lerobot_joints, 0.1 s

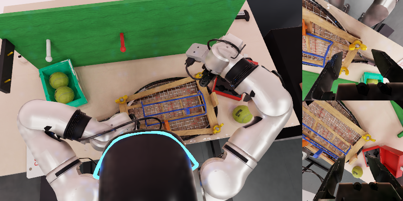R joints -103 -67 88 9 32 78 74, 295 -214 137, 0 3 -100, 72 -69 -2, 52. L joints -101 50 -87 -58 -13 55 -71, 148 60 95, -1 0 -100, -50 87 0, 64. Camera 59 -4 692, 31 -4 -95, -11 -99 0
{"right_j1.pos": -103.4, "right_j2.pos": -66.7, "right_j3.pos": 87.7, "right_j4.pos": 8.6, "right_j5.pos": 31.8, "right_j6.pos": 78.0, "right_j7.pos": 73.8, "right_grip.pos": 64, "left_j1.pos": -100.8, "left_j2.pos": 50.3, "left_j3.pos": -86.7, "left_j4.pos": -57.8, "left_j5.pos": -13.5, "left_j6.pos": 55.4, "left_j7.pos": -70.7, "left_grip.pos": 78}

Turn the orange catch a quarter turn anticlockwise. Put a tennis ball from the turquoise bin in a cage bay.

{"right_j1.pos": -107.9, "right_j2.pos": -73.2, "right_j3.pos": 88.5, "right_j4.pos": -6.9, "right_j5.pos": 38.9, "right_j6.pos": 75.5, "right_j7.pos": 70.8, "right_grip.pos": 58, "left_j1.pos": -96.6, "left_j2.pos": 49.0, "left_j3.pos": -79.7, "left_j4.pos": -57.3, "left_j5.pos": -21.3, "left_j6.pos": 77.8, "left_j7.pos": -68.5, "left_grip.pos": 79}
